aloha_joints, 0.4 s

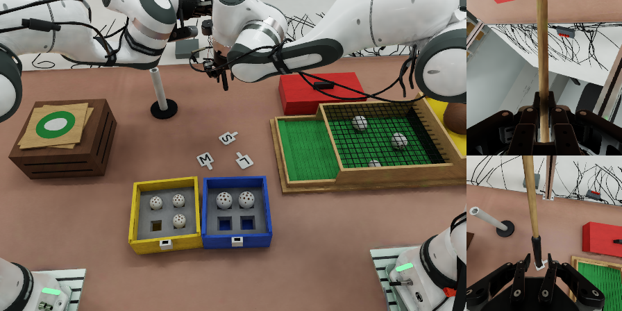R joints 25 33 23 -85 -34 130 53, 594 -17 242, 37 5 -93, 14 -99 1, 45. L joints -25 32 -15 -84 -60 171 -139, 721 7 395, 57 -68 -45, 50 73 -46, 11. Camera -195 7 869, 60 -4 -80, -7 -100 0
[-0.442, 0.556, -0.256, -1.462, -1.055, 2.992, -2.429, 0.12, 0.440, 0.582, 0.405, -1.487, -0.595, 2.268, 0.932, 0.51]

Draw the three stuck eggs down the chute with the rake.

[-0.442, 0.556, -0.256, -1.462, -1.055, 2.992, -2.429, 0.00, 0.457, 0.602, 0.394, -1.457, -0.635, 2.259, 0.957, 0.06]
